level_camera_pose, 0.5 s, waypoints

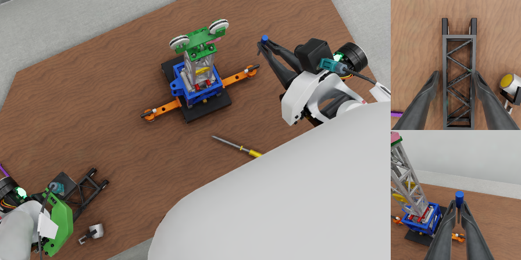R 100 613 225, -61 26 75, 78 1 63, 7. L -201 777 19, 34 86 37, 73 1 -69, 40. Camera 817, 0 99 17, 100 0 0
R525653306439526575578501563007 L450694255534586537573501431040

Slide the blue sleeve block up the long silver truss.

R525653306439526575578501563000 L450695254534586537573501431000
